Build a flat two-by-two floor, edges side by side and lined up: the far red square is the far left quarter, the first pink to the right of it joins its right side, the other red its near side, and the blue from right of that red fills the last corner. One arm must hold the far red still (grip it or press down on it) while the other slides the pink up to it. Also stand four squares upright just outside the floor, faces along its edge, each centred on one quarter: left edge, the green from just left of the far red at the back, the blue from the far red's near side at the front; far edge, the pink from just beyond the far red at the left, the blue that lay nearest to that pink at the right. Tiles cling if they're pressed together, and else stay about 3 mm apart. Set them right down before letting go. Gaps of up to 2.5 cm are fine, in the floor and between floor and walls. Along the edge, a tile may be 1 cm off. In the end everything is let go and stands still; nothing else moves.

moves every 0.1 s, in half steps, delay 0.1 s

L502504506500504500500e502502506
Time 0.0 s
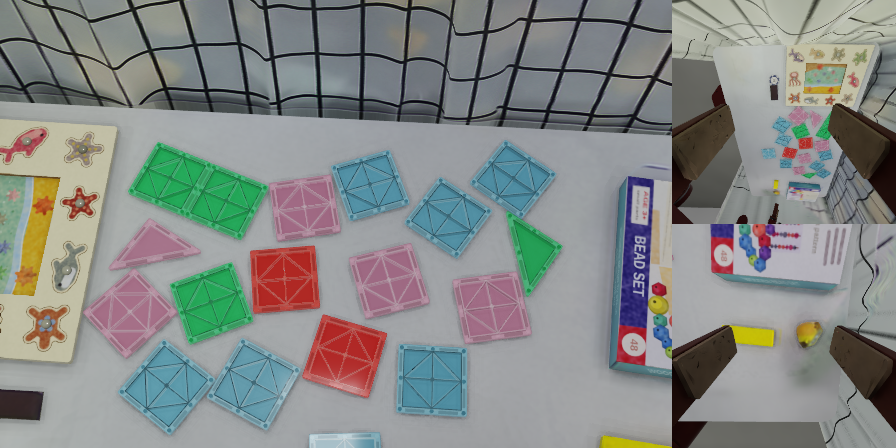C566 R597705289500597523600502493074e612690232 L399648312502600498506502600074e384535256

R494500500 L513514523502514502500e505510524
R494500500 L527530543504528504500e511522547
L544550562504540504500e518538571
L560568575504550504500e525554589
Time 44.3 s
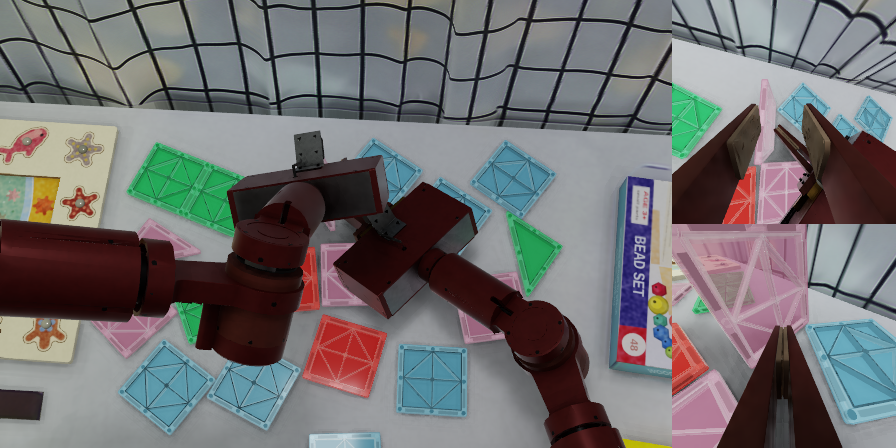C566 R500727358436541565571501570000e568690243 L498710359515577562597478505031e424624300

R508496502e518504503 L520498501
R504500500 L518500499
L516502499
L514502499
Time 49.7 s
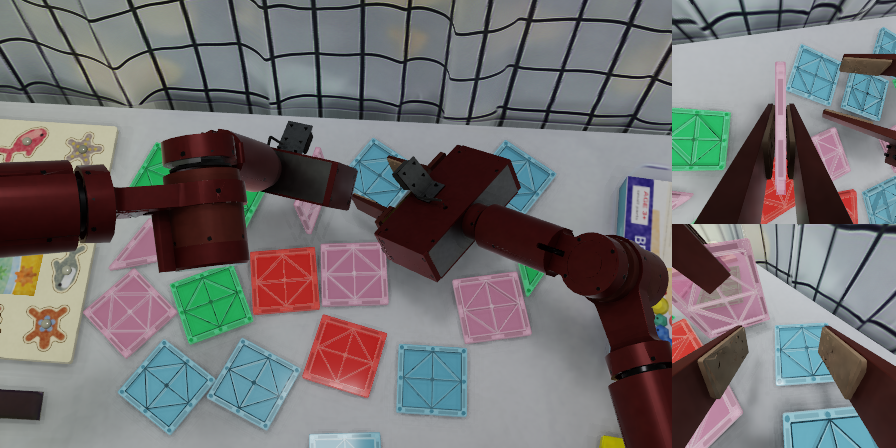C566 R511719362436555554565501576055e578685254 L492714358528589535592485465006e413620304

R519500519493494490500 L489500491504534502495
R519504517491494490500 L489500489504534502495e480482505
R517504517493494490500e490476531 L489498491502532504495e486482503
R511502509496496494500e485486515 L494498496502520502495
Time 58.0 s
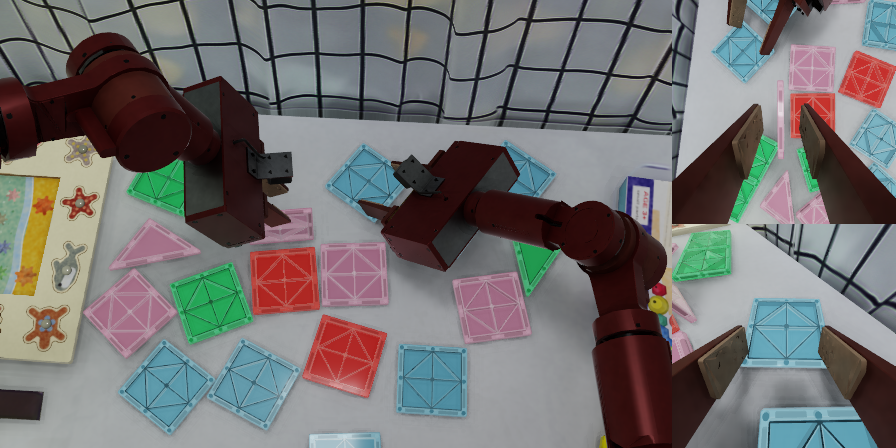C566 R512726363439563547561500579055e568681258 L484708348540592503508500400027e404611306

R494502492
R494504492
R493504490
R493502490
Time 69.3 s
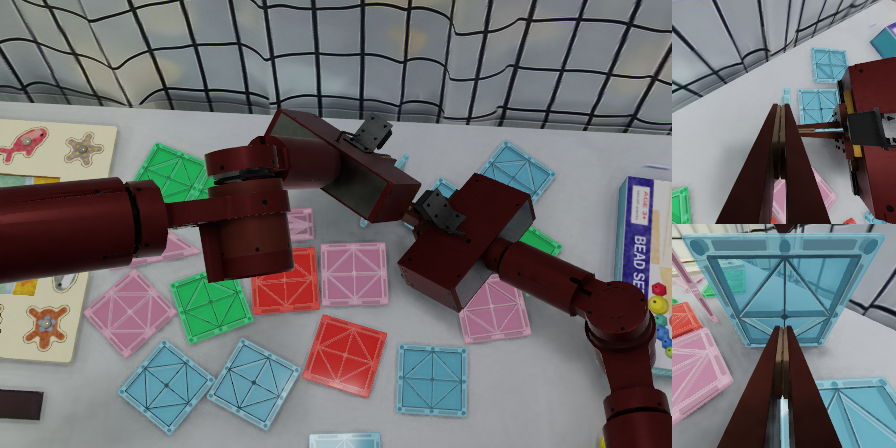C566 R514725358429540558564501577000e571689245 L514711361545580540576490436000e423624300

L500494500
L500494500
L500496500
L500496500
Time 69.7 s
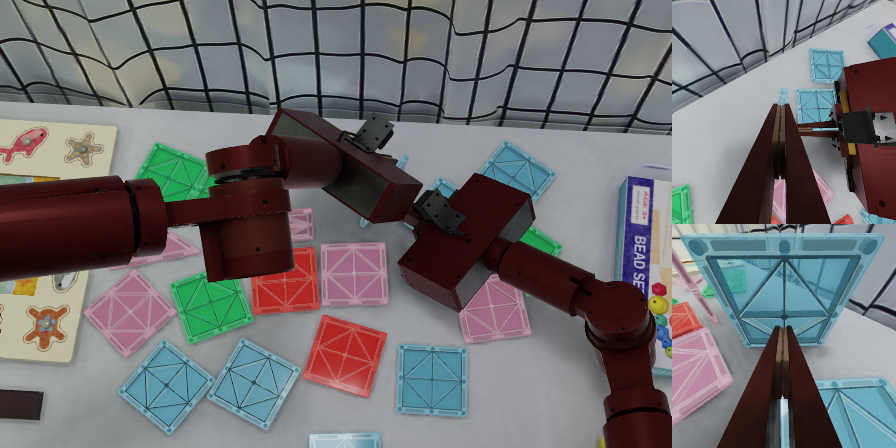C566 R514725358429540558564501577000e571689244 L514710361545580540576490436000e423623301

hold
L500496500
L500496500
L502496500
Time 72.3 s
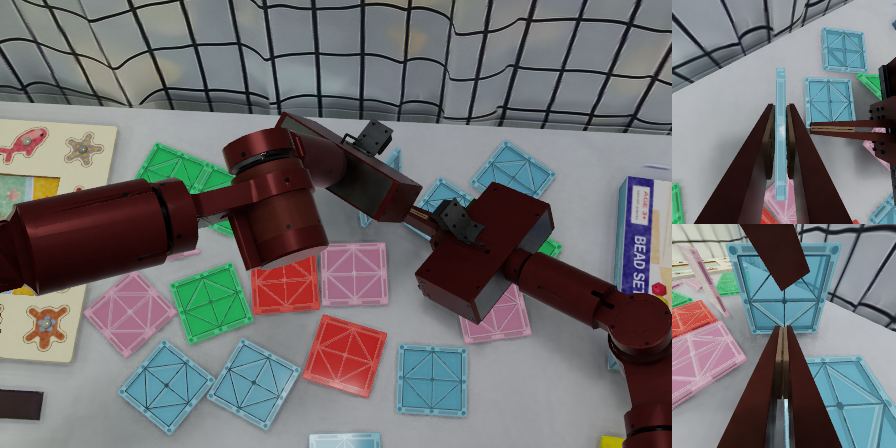C566 R519723354429540558563501577000e574692240 L513715361539585536579490439006e428629297

R509500475 L498496500
R495500476
R483498481
R477498483500498500500
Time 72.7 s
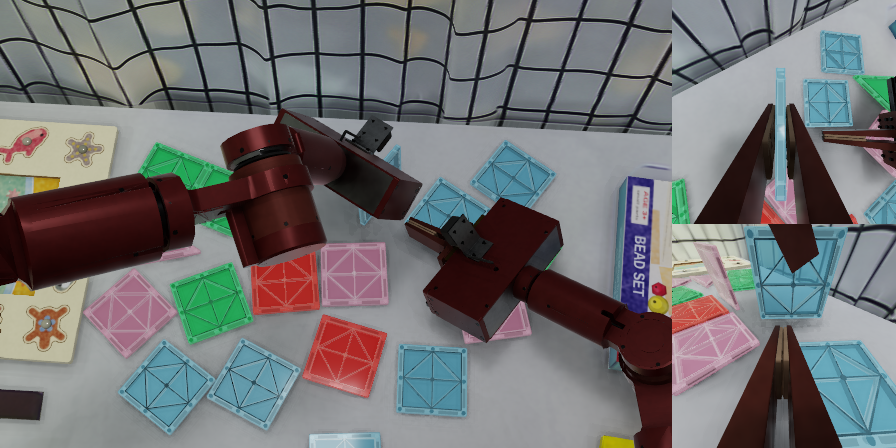C566 R520723349429541558564500577000e575693235 L513714361539585536579490439006e428627298

R475498485
R477498487 L498500492502516502495
R477496485 L493500486504532502495
R475496485500498500500 L489498485502536502495
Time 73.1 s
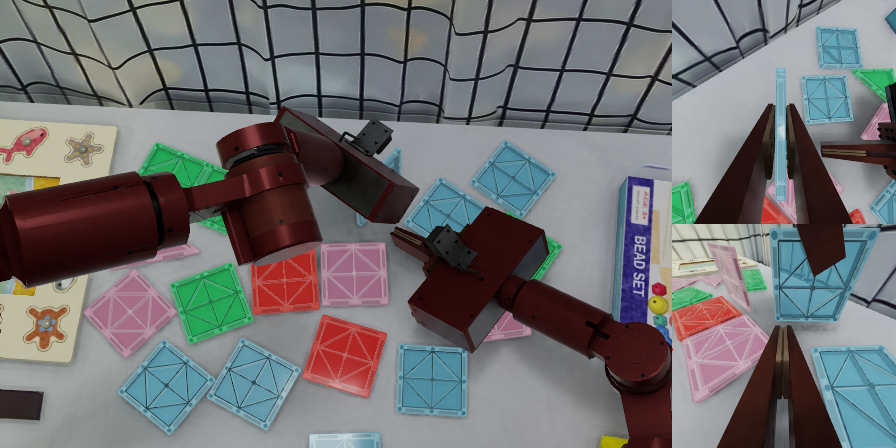C566 R516723346429541557563500578000e573694233 L512714360541585534573492432006e426627299

R475498487 L489498485502532502495
R486498493 L493500490502518500495
R488498493 L493500490502518500495
R483498491 L493500488502524502495
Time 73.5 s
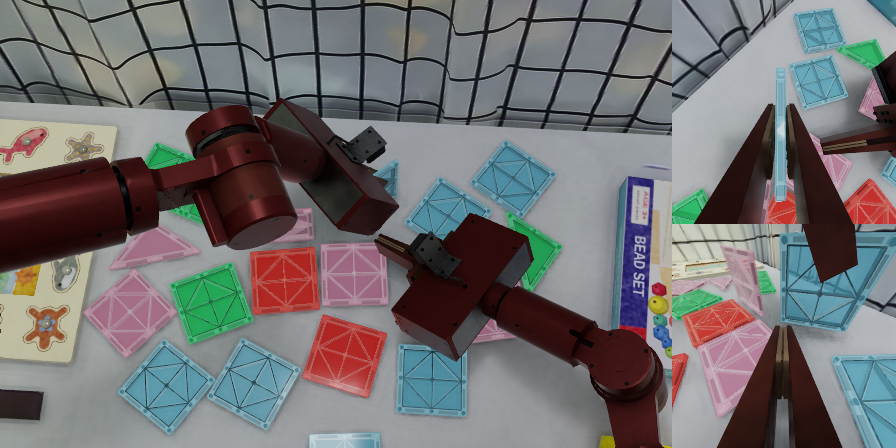C566 R512722344428541557562500578000e571694231 L510714357547584526557494418006e421627301

R483498491 L493500490502522502495e492492504
R485498491500498500500e504502498 L495500490502520500495e496488502
R485498491e506502498 L495500490502518500495
R488498493 L495500490500518500495
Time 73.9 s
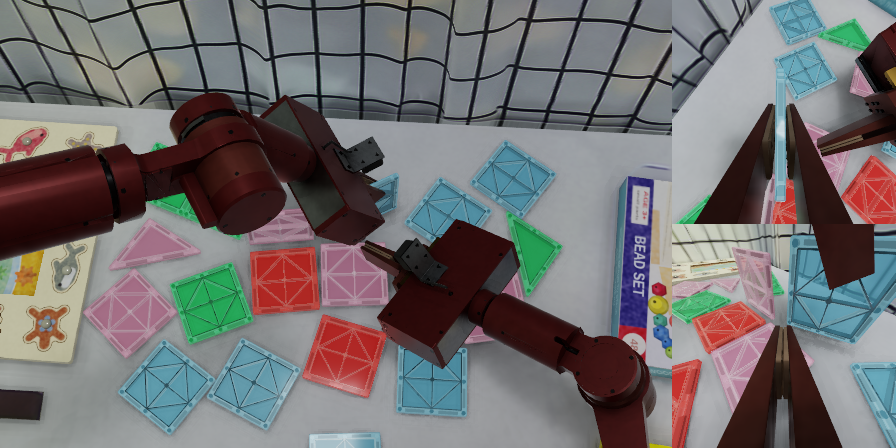C566 R507722342428541556561501579000e570694230 L509714355550585519543496410006e419626302

R490500495 L494500492500516502495
R490500495 L496502492500514502495
R492498494 L496500492502514500495
R492498496 L496500492502512500495e500486502
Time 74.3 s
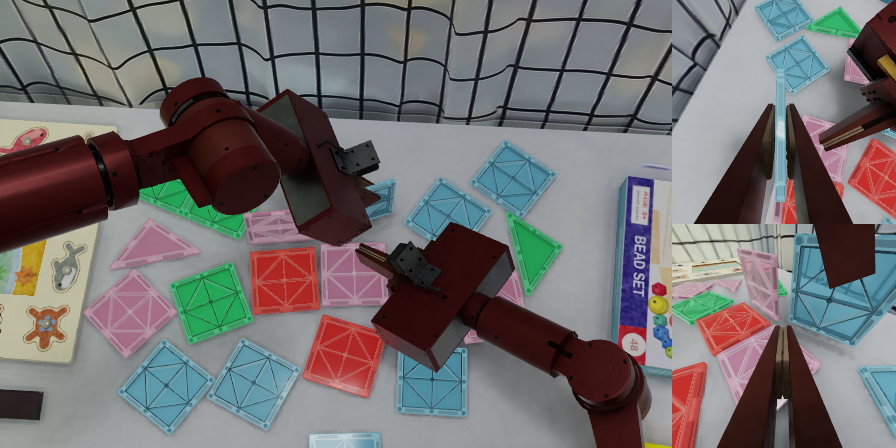C566 R506722341428541556562500579000e570695229 L508714354551585515531497405006e418627302

R492500496 L496500494500510500495e506484500
R492500494 L500498496500510500495
R494498496 L498500496502508500495
R496498498e508502504 L498500496500506502495
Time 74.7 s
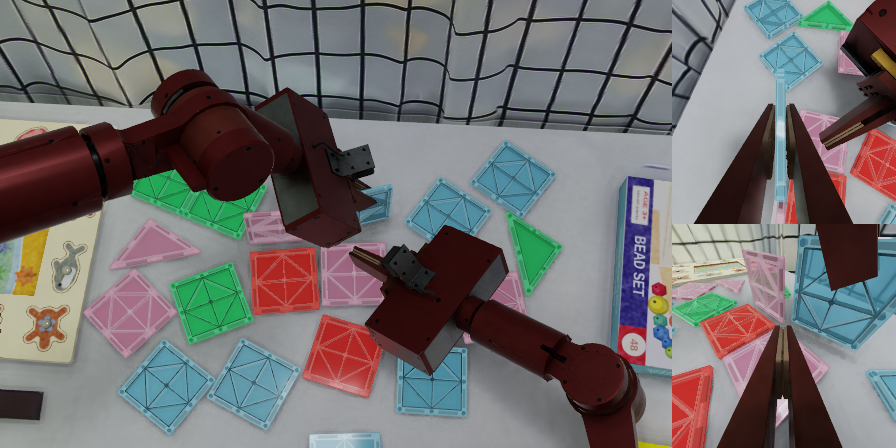C566 R505722340428541556562500579000e569695228 L507714352552585511524498403006e417626302

R496500498e510502503 L498500496500506502495
R494500496500498500500 L500500496500506500495
R496500498 L498500496500508500495
R496498498 L498502496500506500495e504492500
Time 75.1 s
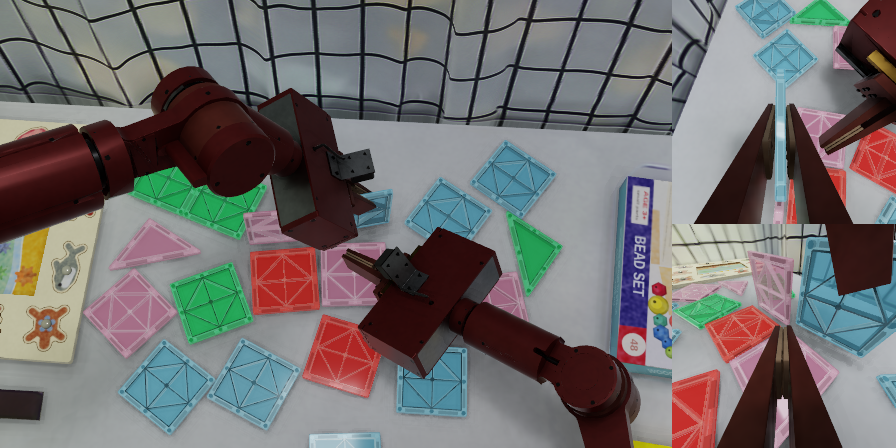C566 R503721339428541556561501579000e570695228 L507714351552585509519499402006e418626302

R496498496 L498502496502506500495e504488500
R496500496 L500498498502506500495
R496500498 L500498498500506500495
R496500498 L498500496500506500495
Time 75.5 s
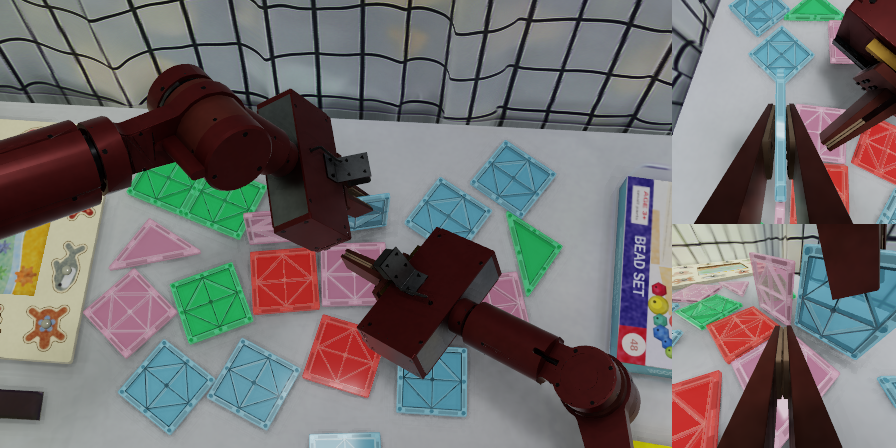C566 R503721339428541556561500579000e570695228 L506714351552585507514499401006e418626302

R496500498 L498502496500506500495
R496500498 L498500496500506500495
R496498496 L500500496500506500495
R496498498
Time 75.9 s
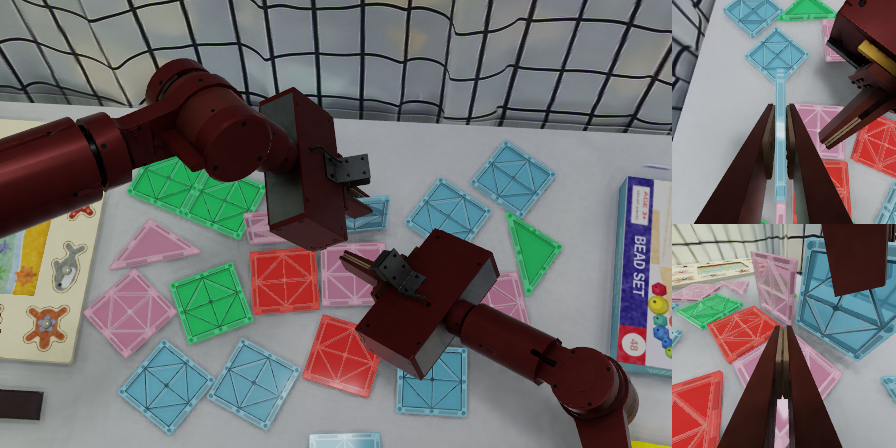C566 R502721339428541556561500579000e569695228 L506714350552585505510500400006e418626302

Le506490500
Re508502504 Le504490500
Re510502503
hold
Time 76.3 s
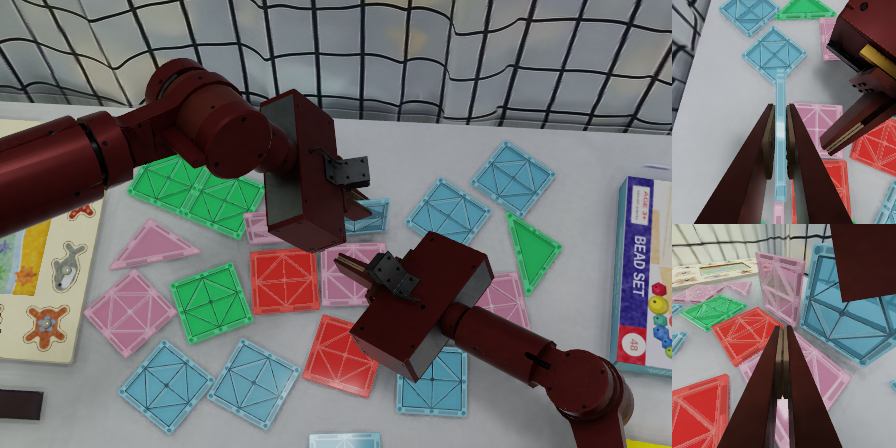C566 R500721338427541555561501579000e569695227 L507714350552585504509499400006e419626302

hold
hold
hold
hold
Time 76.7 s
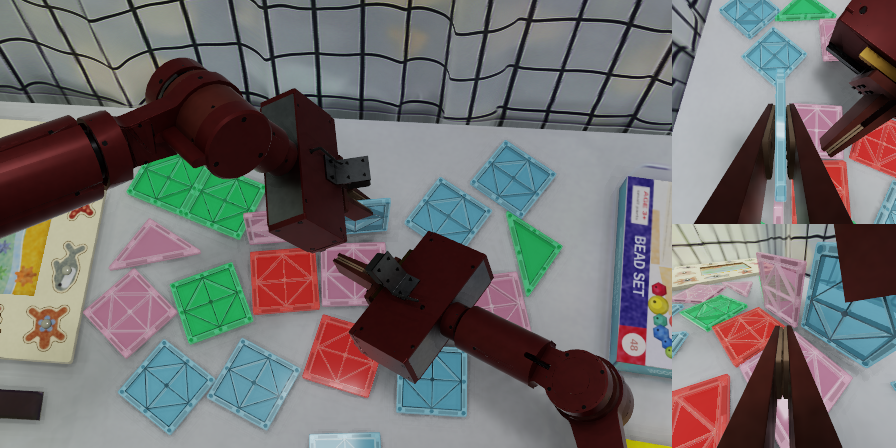C566 R500721338427541555561501579000e570695227 L507714350553585504509499400006e419626302

hold
hold
L494508500
L488514503
L494512502
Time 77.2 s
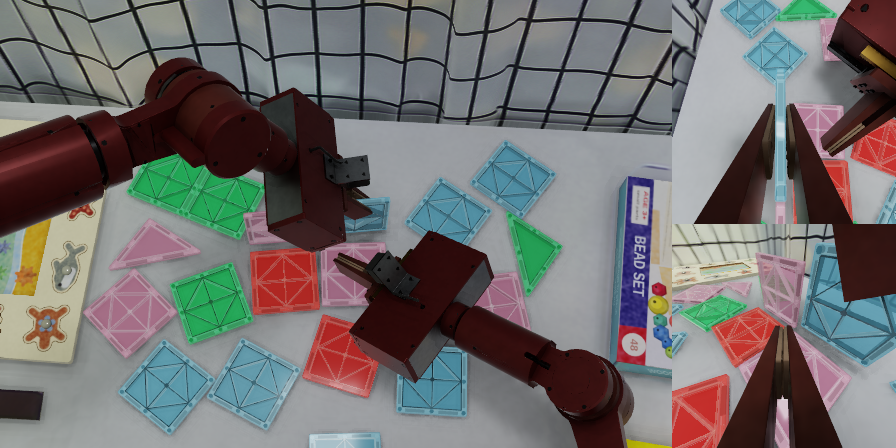C566 R501721338427541555561501579000e570695227 L506714350553585504509499400006e418626302

L498510500
L500508500
L500508500
L500506498
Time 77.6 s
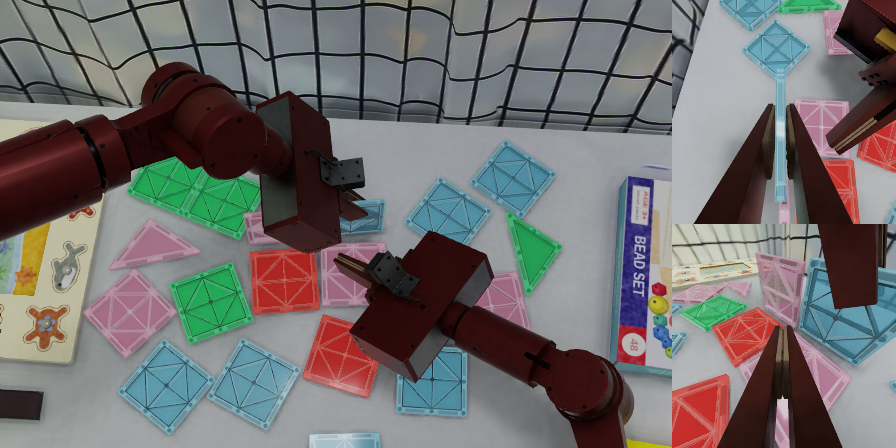C566 R501721338427541555561501579000e570695227 L505716351553585504509499400006e418628301

L500506498
L500504500
L500504500
L500504498500502502522
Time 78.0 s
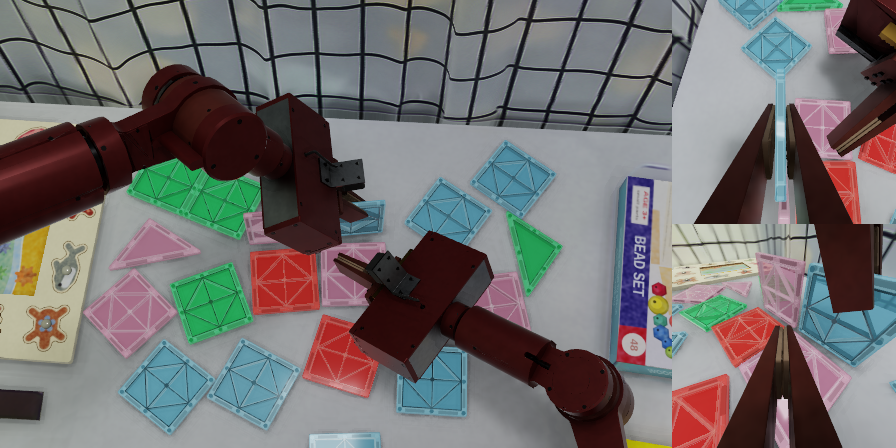C566 R501721338427541555561501579000e570695227 L505717351553585504509499400006e418629301

L500502498500502502522
L500500500500500500508
hold
hold
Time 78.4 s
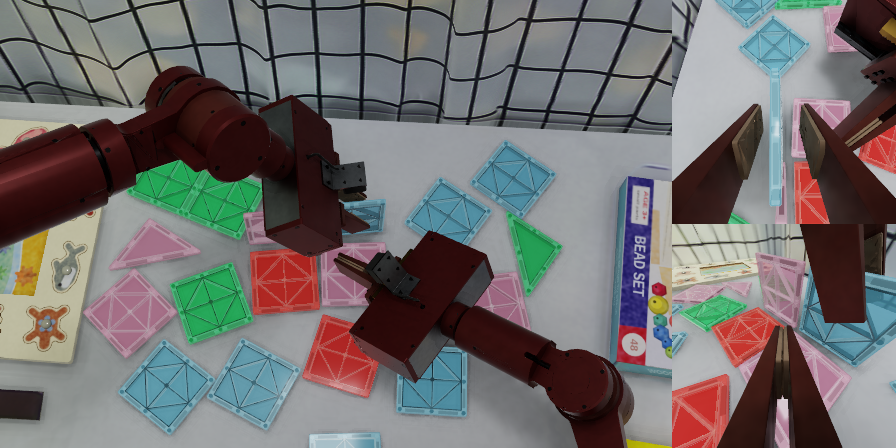C566 R501721338427541555561501579000e570695228 L506717350553585504508499400027e419629301

hold
L500490500
L500480500
L500474502
L500474502
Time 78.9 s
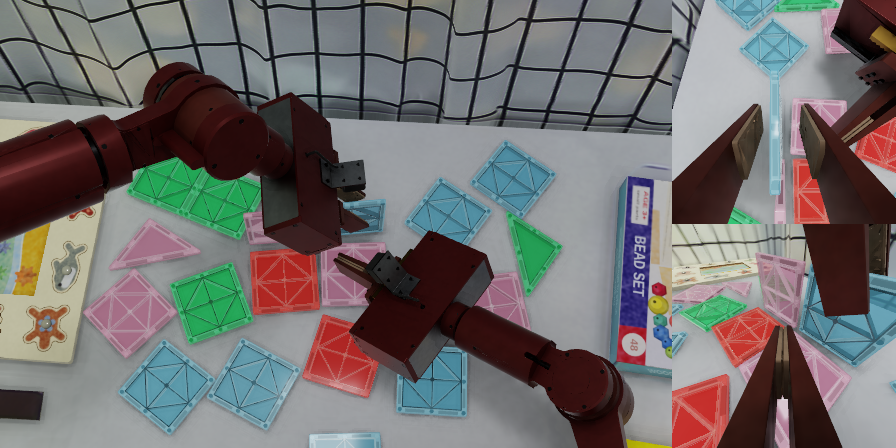C566 R501721338427541555561501579000e570695228 L505716350552585503508499400027e418627302

L500474500
L500476500
L500476502
L500474502
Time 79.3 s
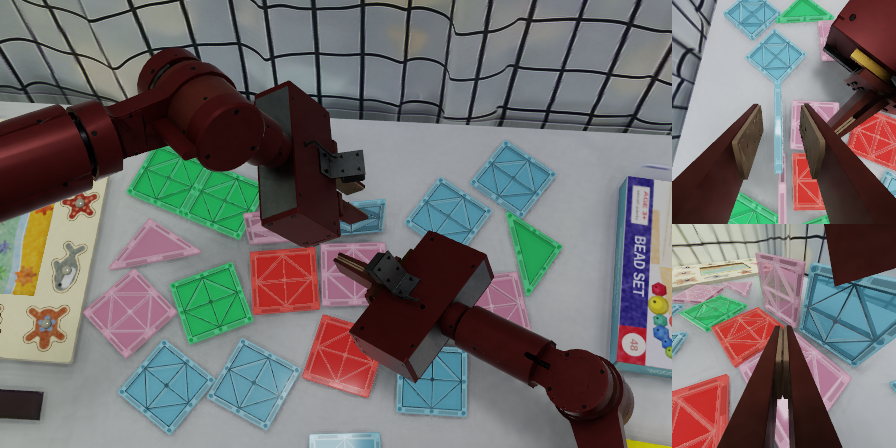C566 R501721338427541555561501579000e570695228 L505711350552585504508500400027e417623303

L500484500
L498494500
L500500500
hold
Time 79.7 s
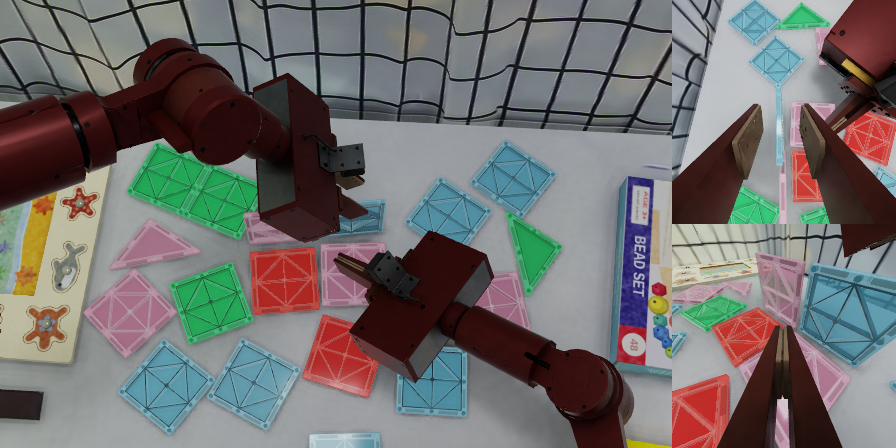C566 R501721338427541555561501579000e570695228 L505708350552585504508500400027e416620303

hold
L482500495496498506500e494490502
L437498482487494523500e484466507
L380492469478486541500e472438508
L336478463477478553500e462418508
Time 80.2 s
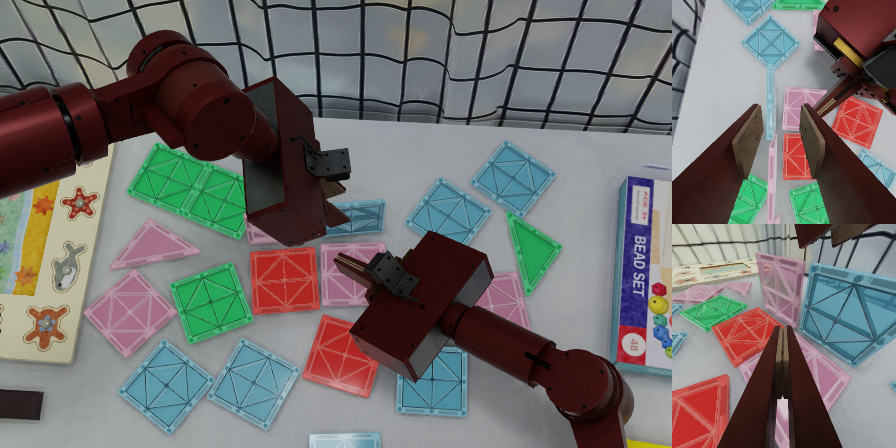C566 R501721338427541555561501579000e570695228 L496708347542591499513493401027e414616304

L318466465479474557500e460414504
L336460471485476551500e466426498
L393468482492484535500e478452497
L460484494499494512500e492480498
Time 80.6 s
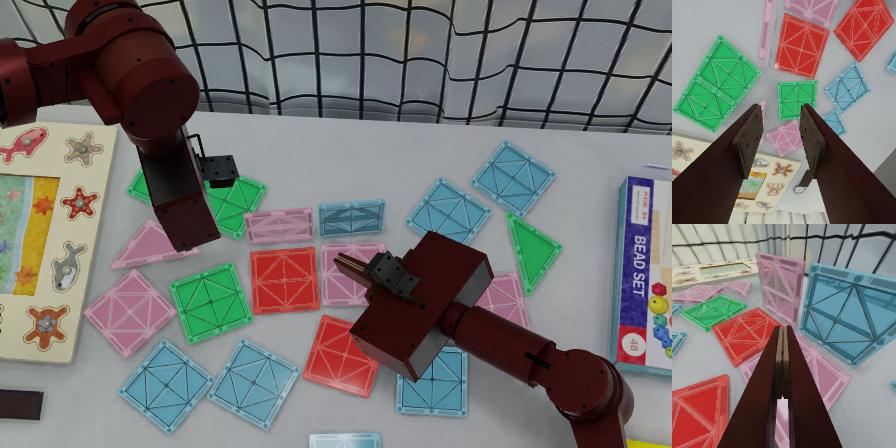C566 R501721338427541555561501579000e570695228 L462702340507599490533488407027e407601304

L494496500
hold
hold
hold
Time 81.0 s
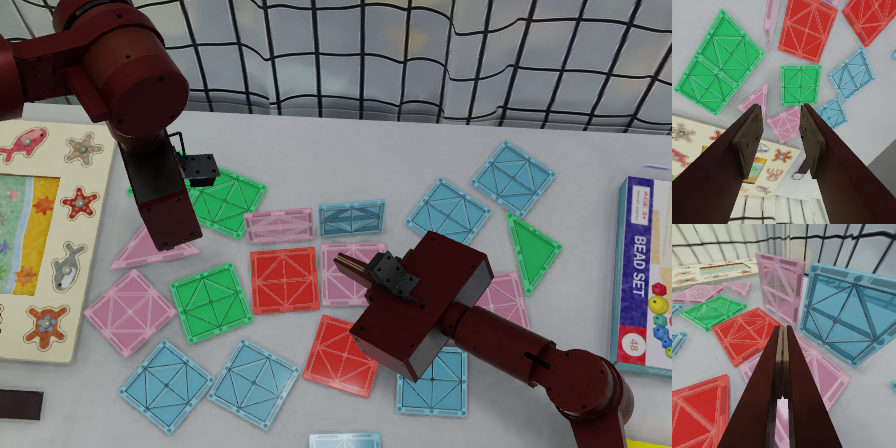C566 R501721338427541555561501579000e570695228 L459700339504599490535489407027e407601304

L502532502e504528504
L502604506e510590507
L500660498e514638503
L497638488e512618497
L497564490e506554496
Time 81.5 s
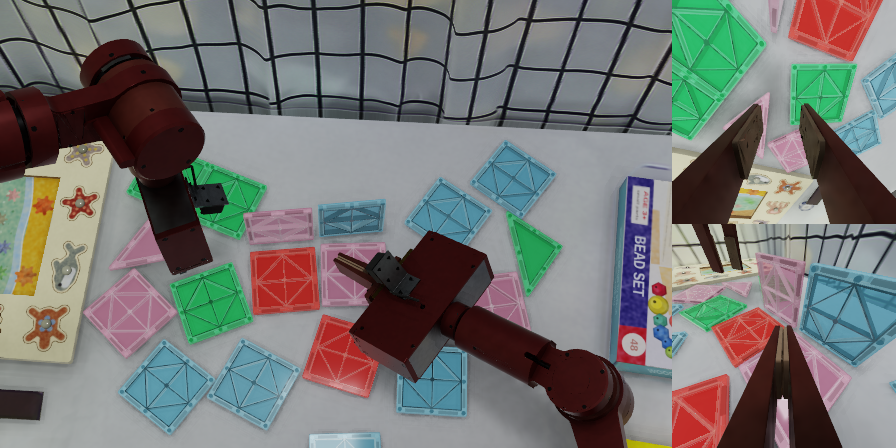C566 R501721338427541555561501579000e570695228 L459722340503599490536490407027e408615305

L500512498
hold
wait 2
R454508475498496500500e479498489
R355512420498492498500e432494460
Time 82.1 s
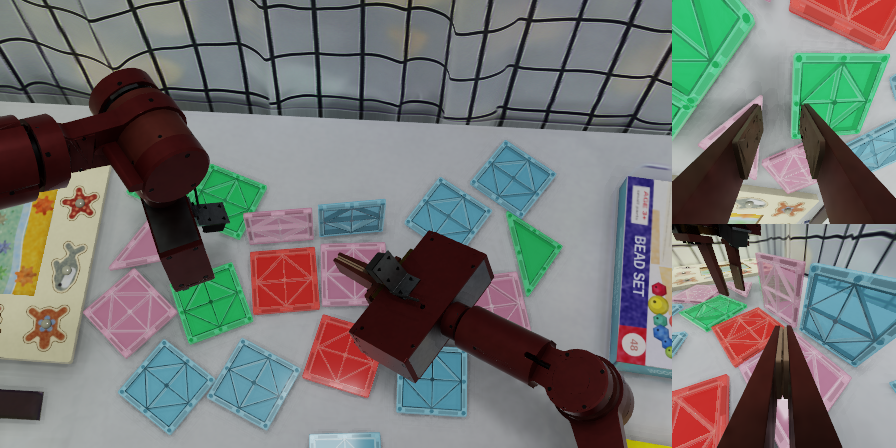C566 R500721338427541555561500579000e568695226 L458727339503599490536489407027e408621305

R285496380500488500500e398484438
R322478396502488502500e415482447
R419482453e461490476
R485496491
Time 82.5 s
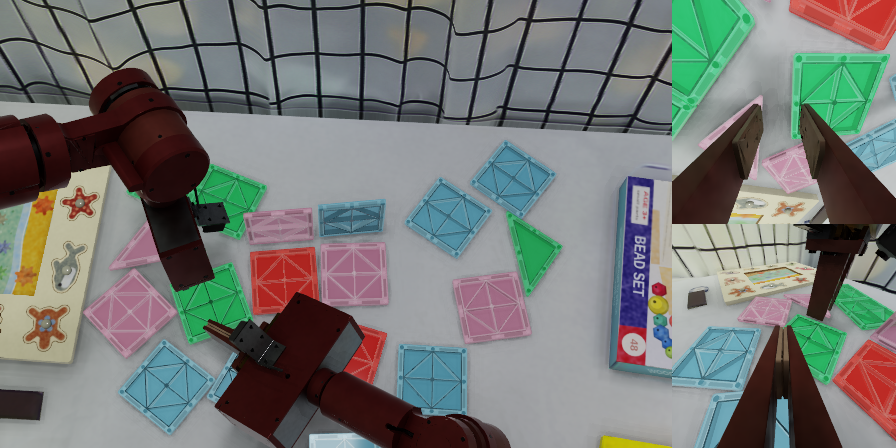C566 R465720318423541549554501584000e554693218 L458727339503599490536489407027e408621305

hold
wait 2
R500508500e500500500
R500524500e504502502
R500526502e506502504
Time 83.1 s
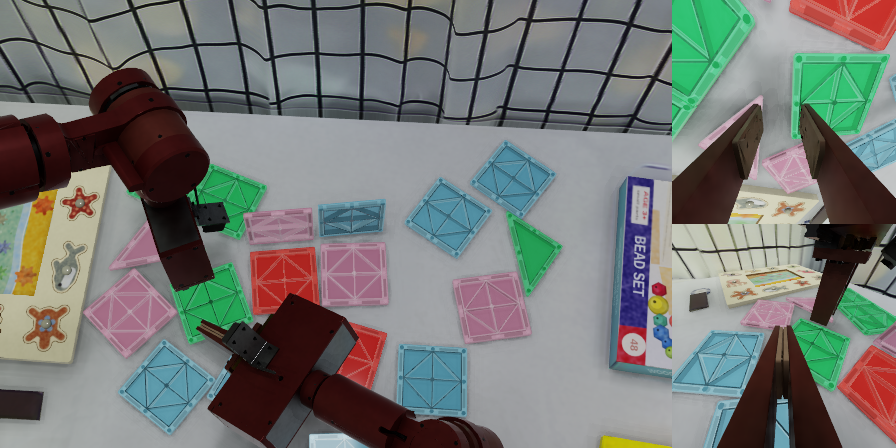C566 R465721318423540550555500584000e553692217 L458727339503599490536489407027e408621305

R500514500e504502502
hold
hold
hold
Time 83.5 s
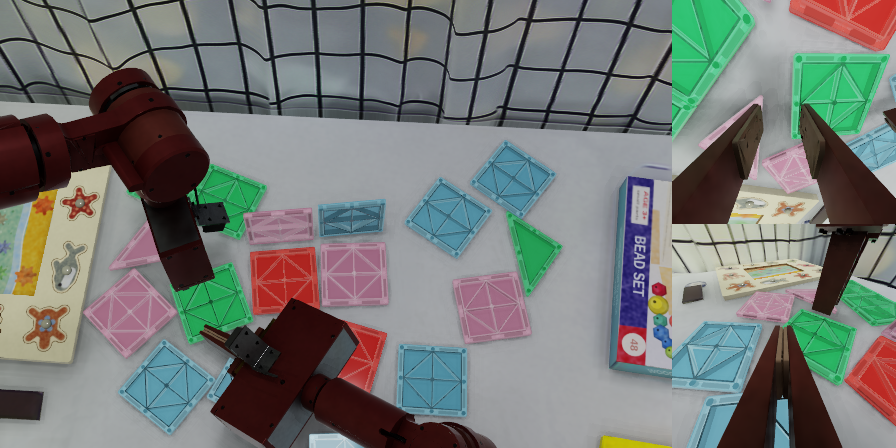C566 R465724318423541550555500584000e554693218 L458727339503599490536489407027e408621305

hold
R502502500 L502502502500500500473
R504502500500496500500 L504502506500500500473
R502508500 L504510504
R500512500e525508515 L502516500
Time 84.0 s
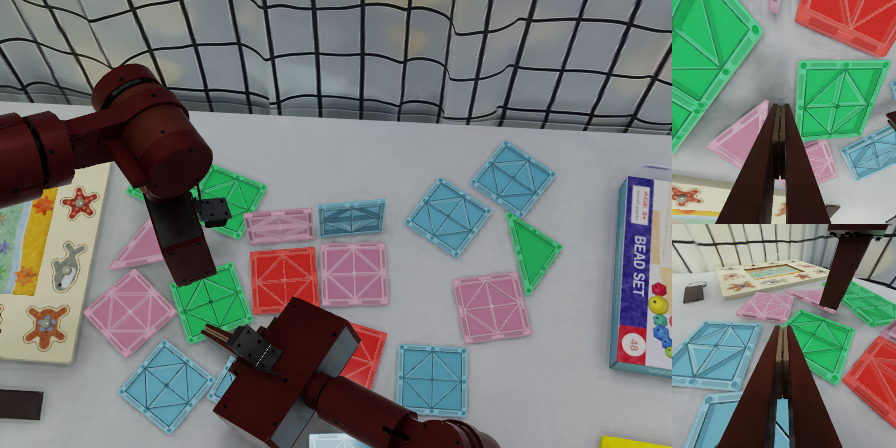C566 R465724318423540549554500584000e555693218 L459727340504599491535490407000e409622304

R500512500e527508514 L500514498
R504510502 L500510498
R500506500 L500508500
R500504500 L500506500e498516498
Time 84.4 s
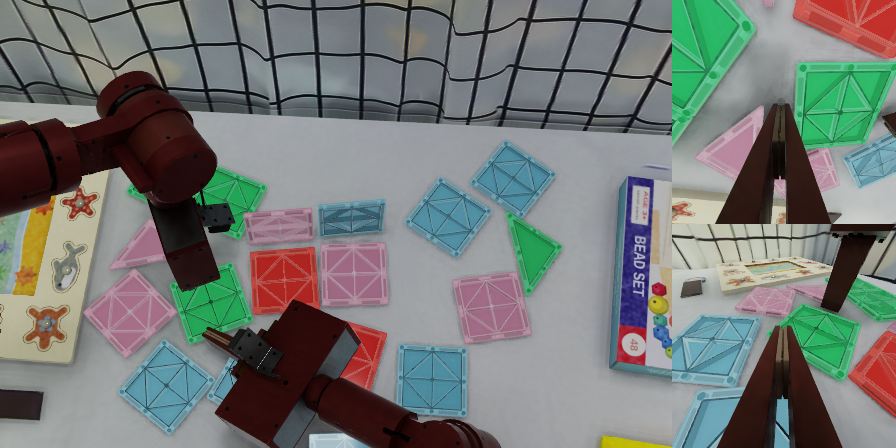C566 R465726318423540549553500585000e558694221 L459729340504599490535489407000e410624304

Re517504509 L502504496e496512500
Re519506511 L504502492
L503500490
L503500490
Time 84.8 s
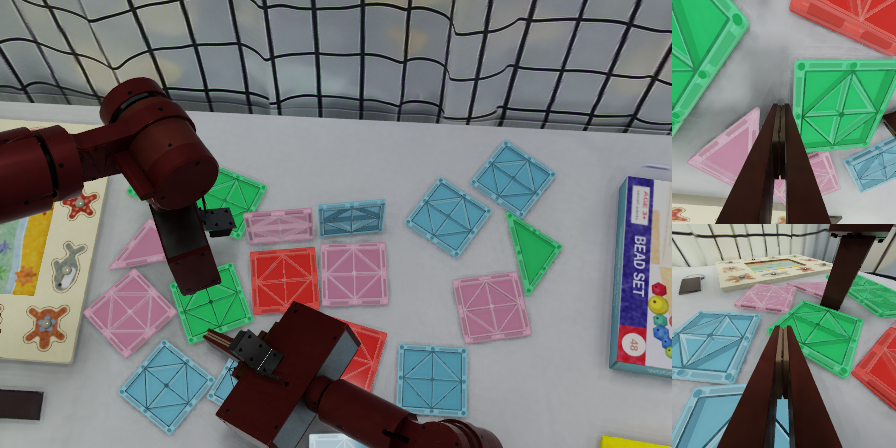C566 R465727318423541549553500585000e560694222 L460730339503599490535489407000e409625304

L503500490
L503500488
Re519504511 L505500490
Re521504513 L505500490
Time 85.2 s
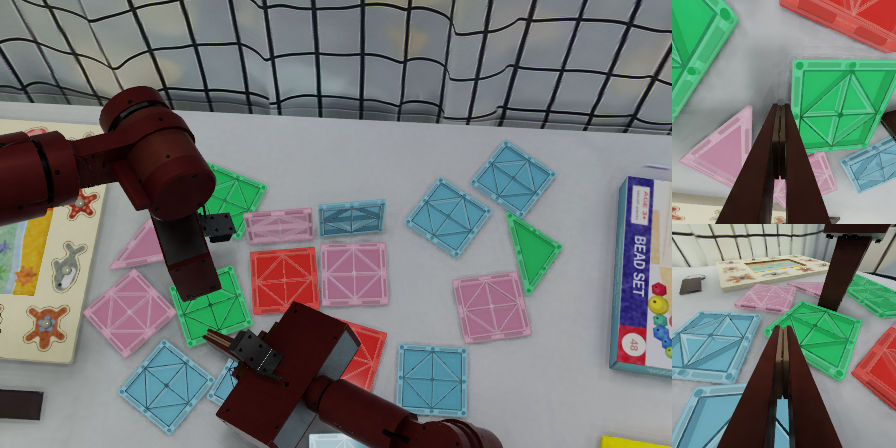C566 R465727318423541548553501585000e560695222 L460730338503600491535491407000e408624304

L504496492
L502490496
L502482494
L502476494
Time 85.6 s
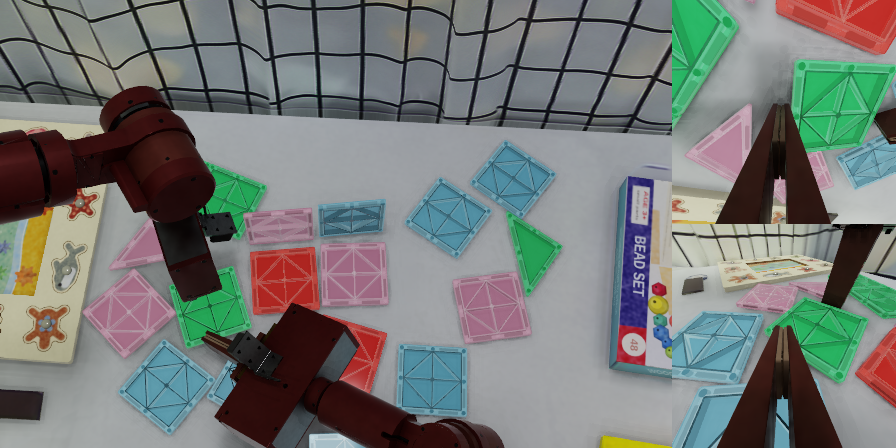C566 R465727317422541548553501585000e562695223 L460728337503600492535491407000e408622305

L504474492
Re517502513 L505474490
Re519504513 L505476490
L505476488
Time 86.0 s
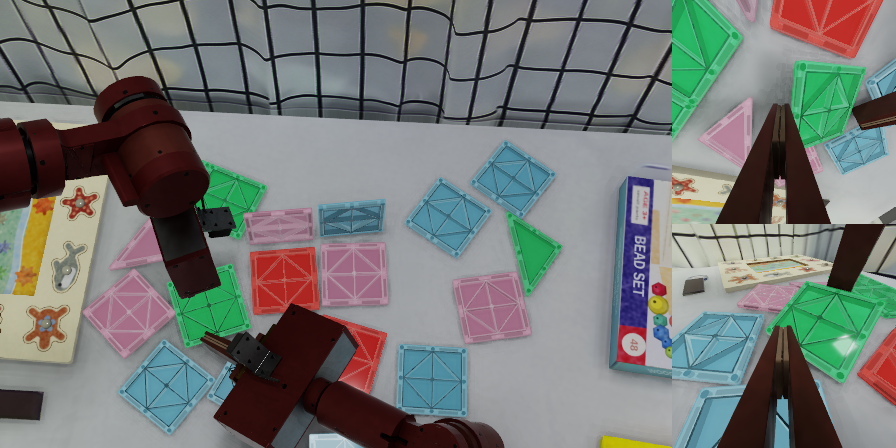C566 R465727317422541548553501585000e563695224 L460723336503600492535491407000e407617305

L505476484
L507478484
L507480482
L509482479
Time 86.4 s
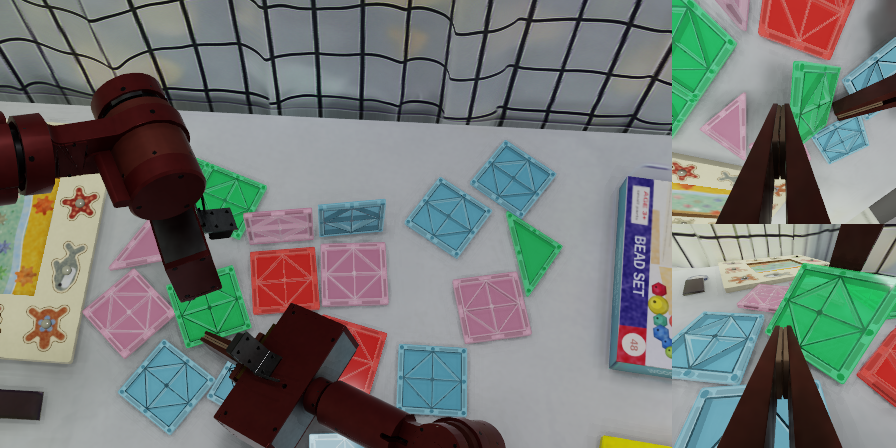C566 R465727317422541548553501585000e564695225 L461718334503600492535491407000e406612306

Re515502511 L509482479
Re517502513 L509482479
L509486477e510472497
R502500498 L509488477e512472497
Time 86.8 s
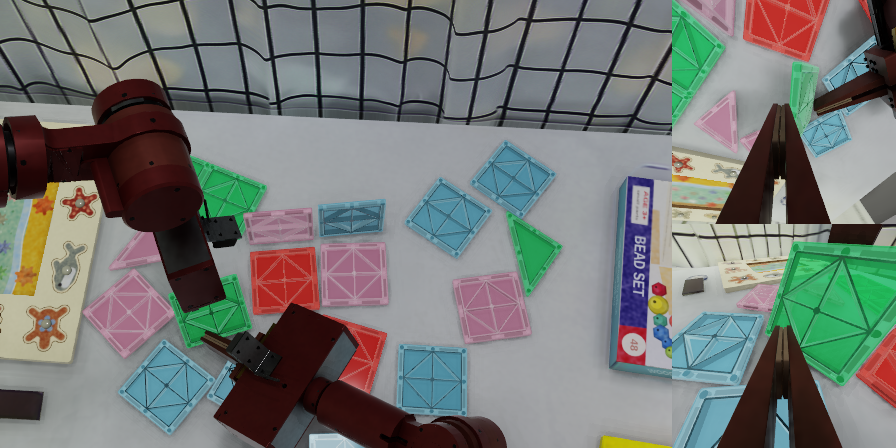C566 R465727317422541548553501585000e566695226 L463714329503600491535491407000e405608305

L507492486
R502500494 L505496486
R504498492 L507494484
R504498492 L505494486
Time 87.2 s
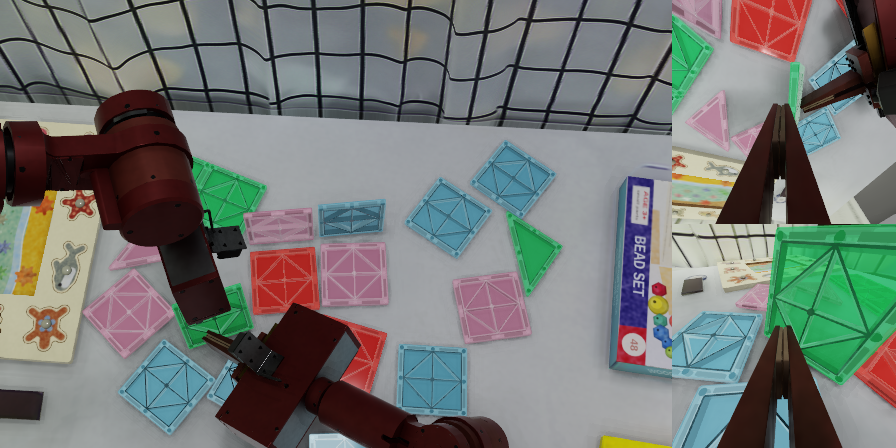C566 R465727317423541548553500585000e566696225 L465713326503600491535490407000e406604305

R502498492 L505498486
R502498492e514504501 L505498486
R504498492e516504503 L505498486
R504498494 L505500488
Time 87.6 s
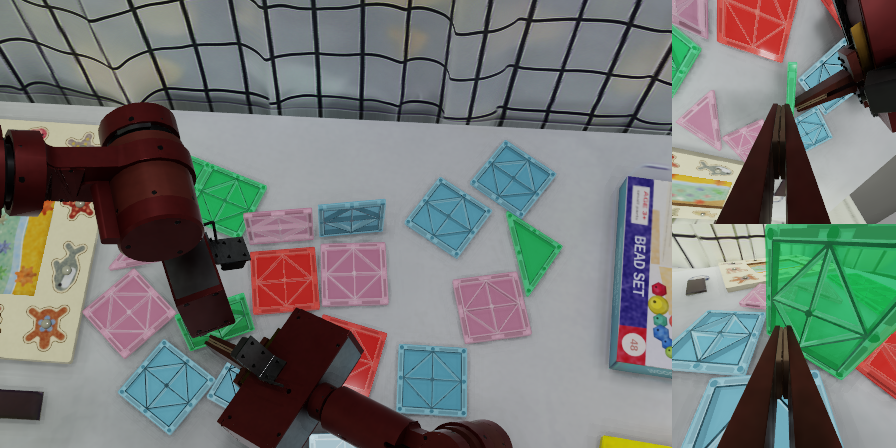C566 R466726316423541549554501584000e568696224 L466712323503600491535490407000e407603305

R502498494 L505500488
R500498496 L503500490
L503500490
L503500490
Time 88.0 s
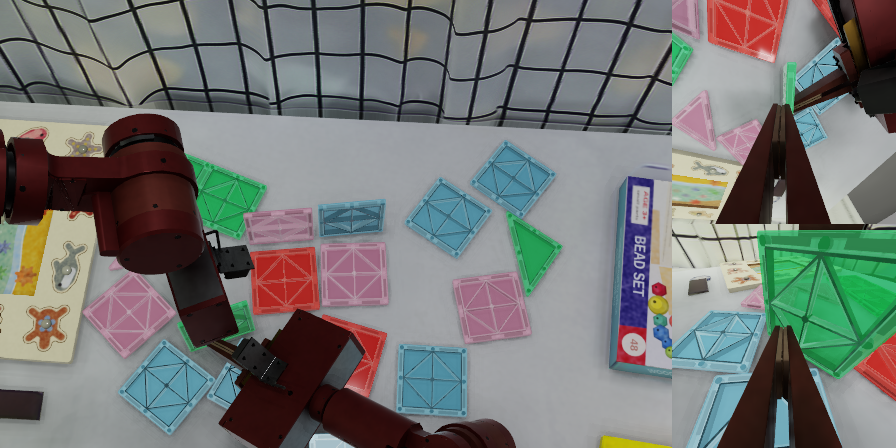C566 R466726316423541549553500585000e569696224 L467712321503600491535490407000e407602305

L504500492
L502500496
L502498498e508490498
L500496498e508490498
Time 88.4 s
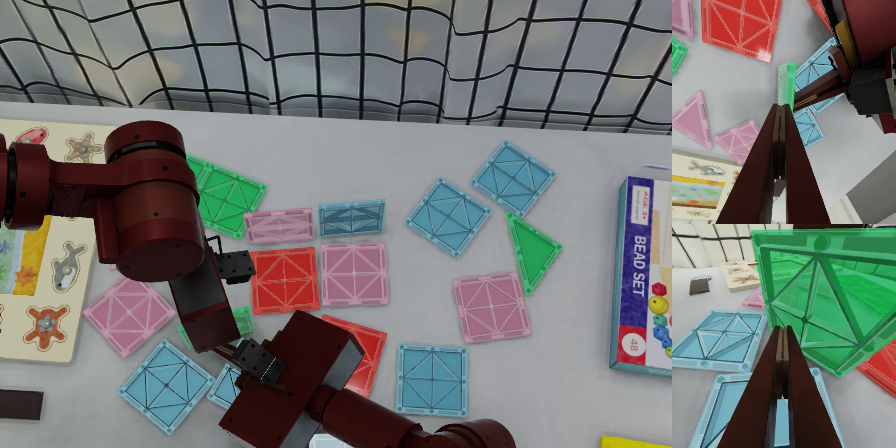C566 R466726315423541548553501585000e569696224 L467712319503600491535490407000e408601304

L500494498
Re510502507 L500494500
Re512500507 L500494500
L500496500
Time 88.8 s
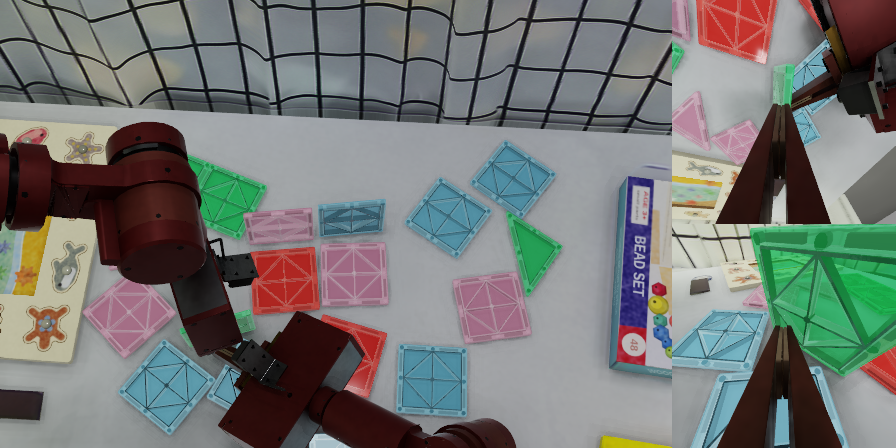C566 R466726315423541548553501585000e569696225 L468711318504599490535490407000e409600304

L500496500
L500496500
hold
L500496500
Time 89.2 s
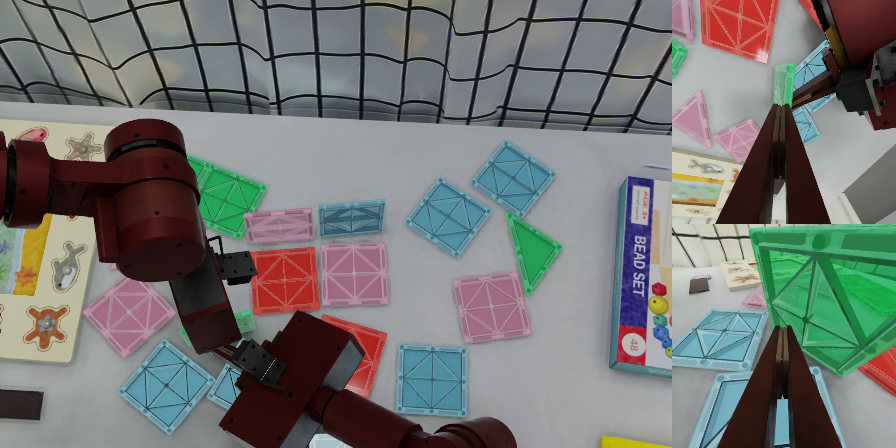C566 R466726315423541548553501585000e570696225 L468711319503599490535490407000e408599304

L500494498
L500496498
L500496500500498500526
L500496500500498500526
